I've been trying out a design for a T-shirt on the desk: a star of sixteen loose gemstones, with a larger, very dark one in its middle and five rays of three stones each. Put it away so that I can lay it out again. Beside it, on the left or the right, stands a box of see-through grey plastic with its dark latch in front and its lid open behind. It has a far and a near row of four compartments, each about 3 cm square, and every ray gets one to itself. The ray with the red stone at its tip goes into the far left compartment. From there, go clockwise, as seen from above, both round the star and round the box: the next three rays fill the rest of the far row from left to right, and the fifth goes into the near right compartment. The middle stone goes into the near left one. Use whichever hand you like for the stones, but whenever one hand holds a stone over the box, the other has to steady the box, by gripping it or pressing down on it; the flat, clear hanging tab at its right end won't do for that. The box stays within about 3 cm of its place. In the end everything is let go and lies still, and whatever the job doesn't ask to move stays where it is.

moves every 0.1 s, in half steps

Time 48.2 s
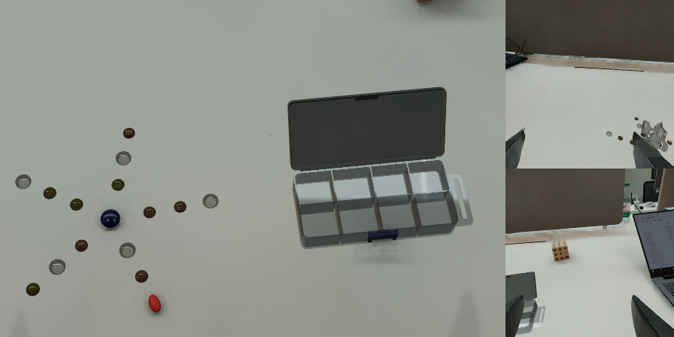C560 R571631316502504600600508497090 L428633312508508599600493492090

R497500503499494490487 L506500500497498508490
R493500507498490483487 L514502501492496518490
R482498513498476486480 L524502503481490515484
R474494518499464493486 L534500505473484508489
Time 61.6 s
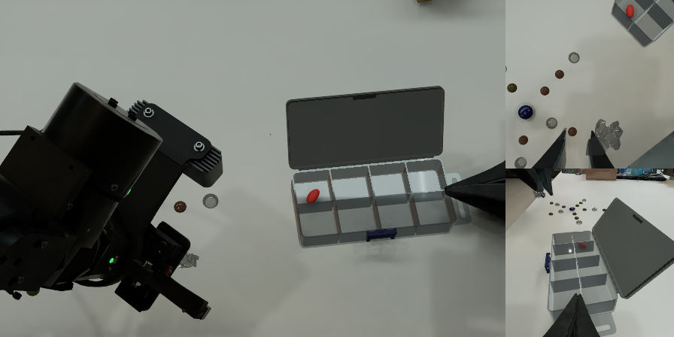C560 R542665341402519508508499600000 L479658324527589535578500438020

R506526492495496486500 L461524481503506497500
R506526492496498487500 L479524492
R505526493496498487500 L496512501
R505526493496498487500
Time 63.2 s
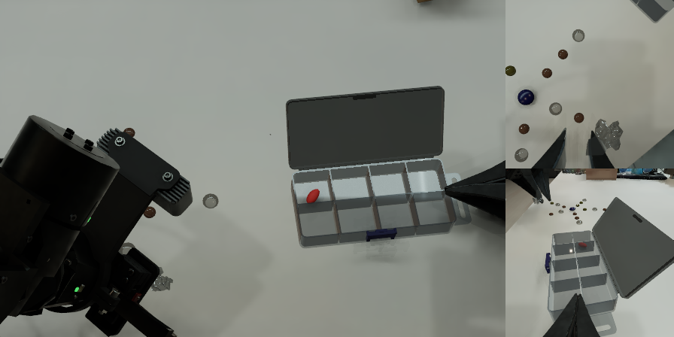C560 R542665341402520508508500600000 L474662322530589535576500436020

R505526490496498487500
R506526492496498487500
R505526493495496486500
R505526493495496486500
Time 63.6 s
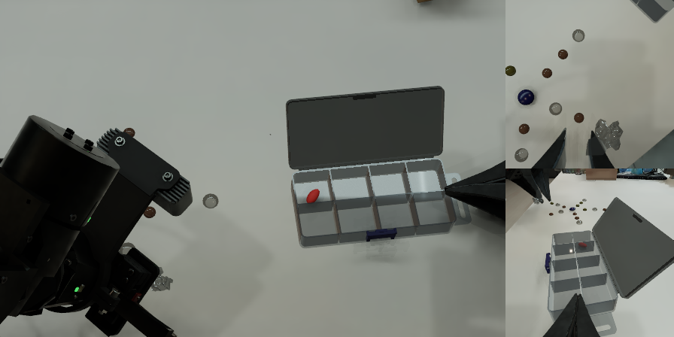C560 R542665341402520508508500600000 L474662322530589535576500436020

R506526492496498487500
R506526492498498486500
R503526492498498486500
R505526493496498487500
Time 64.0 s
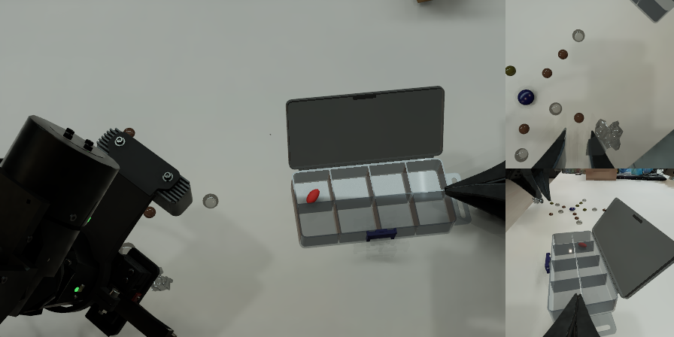C560 R542665341402519508508500600000 L474662322530589535576500436020

R506526492496496487500
R506526492496496487500 L501514504
R505526490496498487500 L505528509
R505526493496498487500 L507536510
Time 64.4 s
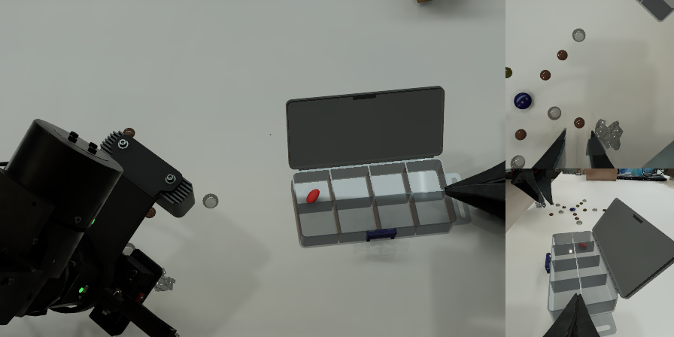C560 R542665341402519508508500600000 L474665322530589536576500436020

R505526493495498486500 L505536509
R506526492495498486500 L503526506
R505526493495496486500 L501520501
R506526492495496486500 L501512501
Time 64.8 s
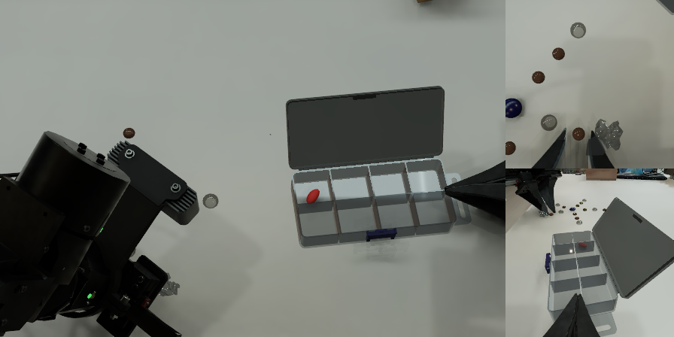C560 R542665341402520508508501600000 L475670323530588536577500436020

R506526492498498486500 L500508500
R505526493498498486500 L500504500499500501487
R505526493496498487500 L499504499499500501487
R506526492496498487500 L499506496499500501494
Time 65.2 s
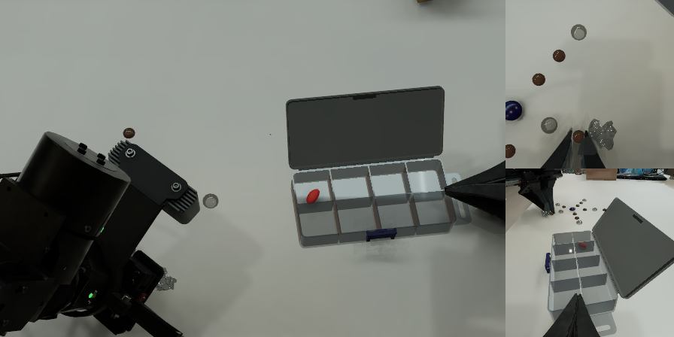C560 R542665341402520508508500600000 L475670324530588536577501436010

R505526490496498487500 L499506496
R503526492496498487500 L497504497
R505526493495498486500 L497504497
R506526492495496486500 L499490499
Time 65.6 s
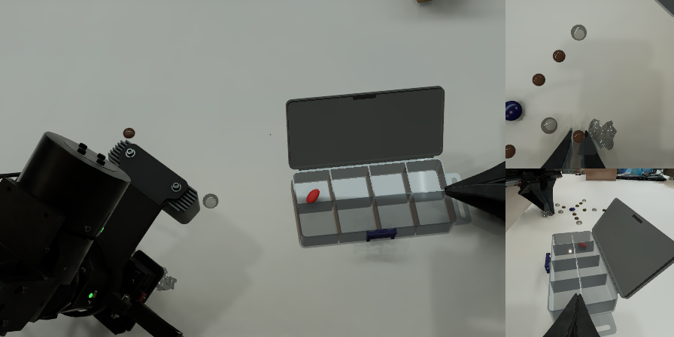C560 R542665341402519508508500600000 L475670324530588536577500436010

R505526490495496486500 L501474499
R505526490496498487500 L523446511499498501500
R505526493496498487500 L548418527501496499500
R505526493496498487500 L594430550501492499500
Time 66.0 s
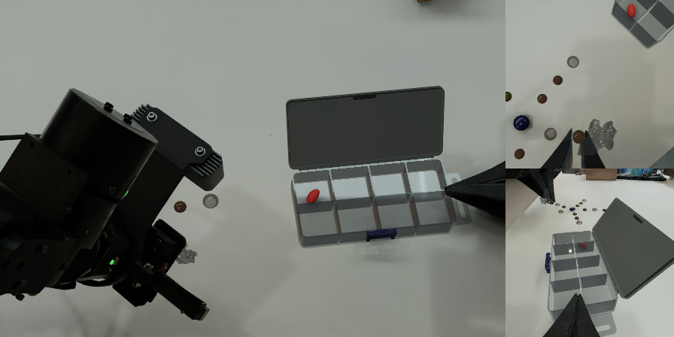C560 R542665341402519508508499600000 L482660327530588536577500436010

R505526493495498486500 L623458562499488501500
R505526493495498486500 L624490560499488501500
R506526492495496486500 L609504555500486500500
R506526492496496487500 L578520542501488501500
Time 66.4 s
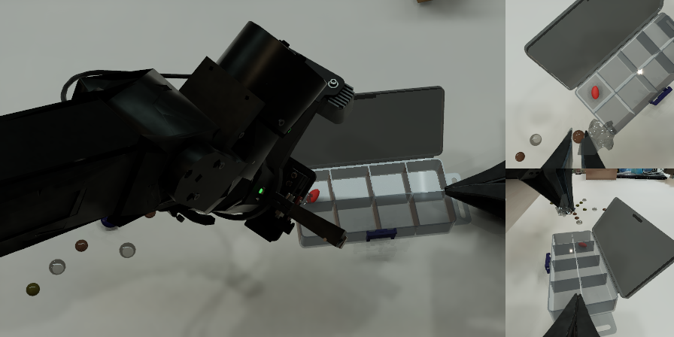C560 R542665341402520508508501600000 L505659338527589536580500440010

R506526492496498487500 L559526533501492501500
R505526493496498487500 L532524520
R505526493496498487500 L515520514
R506526492496498487500 L508506509504496499500
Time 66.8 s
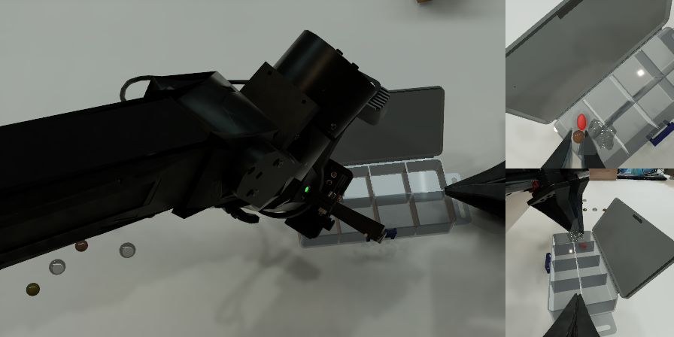C560 R542665341402519508508500600000 L510665341525590536582500442010

R506526492496498487500 L507498507
R505526493496498487500 L503494503
R505526493496498487500 L503494503
R506526492495498486500 L503494503
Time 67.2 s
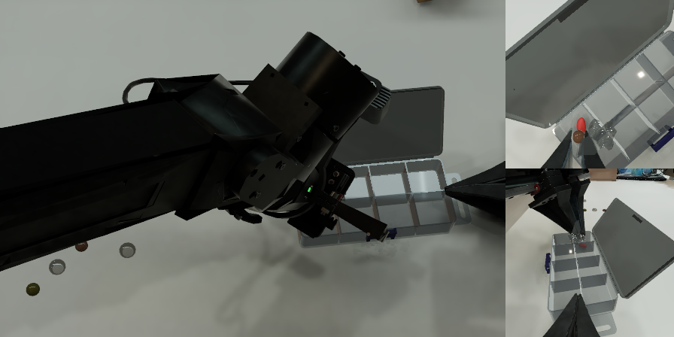C560 R542665341402519508508500600000 L510666342525589537582501443010

R506526492497496484500 L503494503
R505526490497496484500 L501494501
R506526492496498487500 L501494501
R505526493496498487500 L501494501
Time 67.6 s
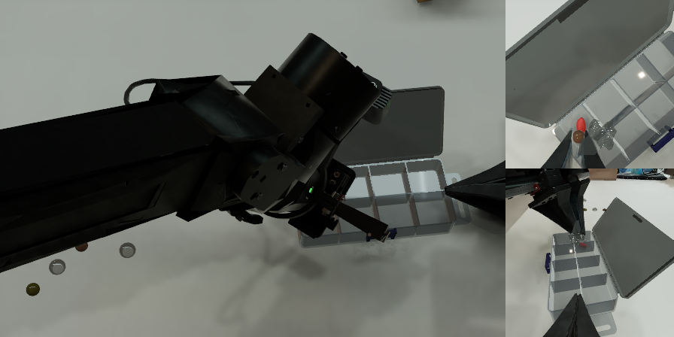C560 R542665341402519508508500600000 L511666342525589537582501443010

R505526493496498487500 L501494501
R506526492496498487500 L501496501
R506526492496498487500
R505526493498496486500
R506526492498496486500 L500498500501500499505
R506526492496498487500 L500496500501500499505
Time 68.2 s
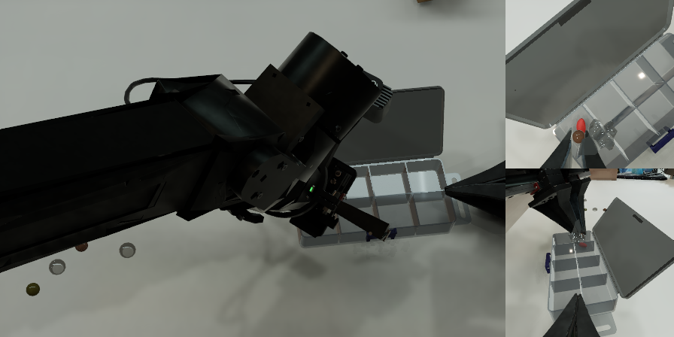C560 R542665341402520508508500600000 L511665342525589538582501443011

R505526493496498487500 L497484500
R505526493496498487500 L493474498
R506526492495498486500 L464464487
R506526492495498486500 L436458477499502501500
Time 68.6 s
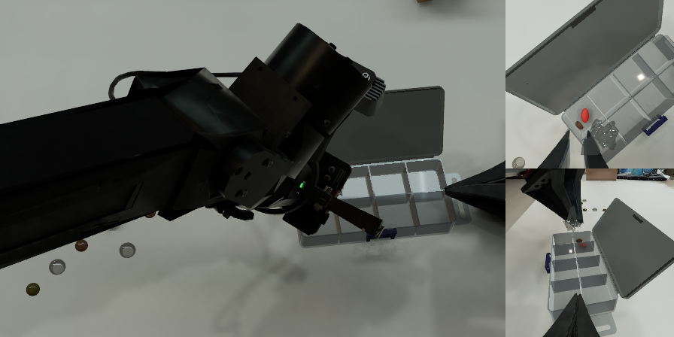C560 R542665341402519508508500600000 L507660340526589539583501444014

R505526490495498486500 L396470465497504500510
R505526493495498486500 L369486456497504500510
R505526493495496486500 L369500456500504500506
R505526493496496487500 L386506463
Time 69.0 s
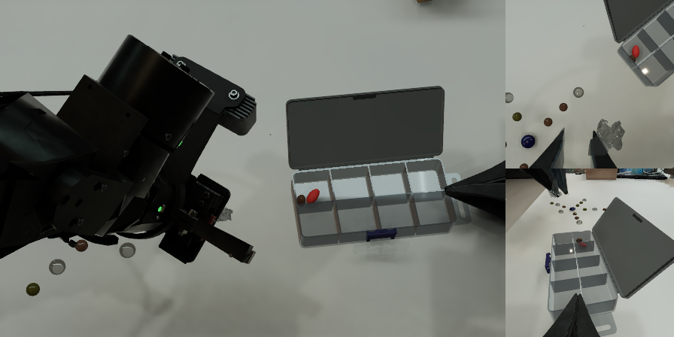C560 R542665341402520508508501600000 L483656332525589538583501444023

R506526492496498487500 L415518469500506497500
R506526492496498487500 L435526475499506499500
R506526492498498486500 L463532485500506497500
R505526493498498486500 L481532493
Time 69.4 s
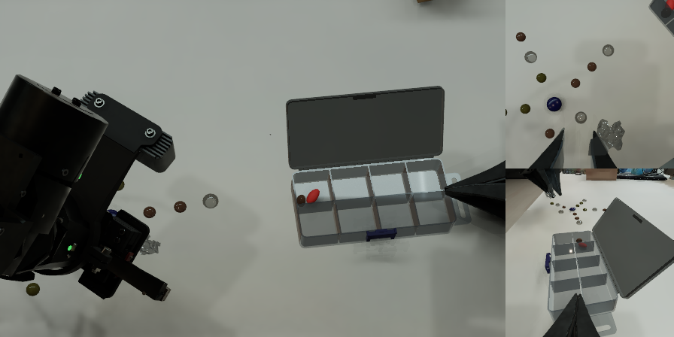C560 R542665341402519508508500600000 L470661328526589537582501443023

R505526493496498487500 L496520498
R506526492496498487500 L501508499
R506526492495496486500 L503504500
R505526493496496487500 L501506499
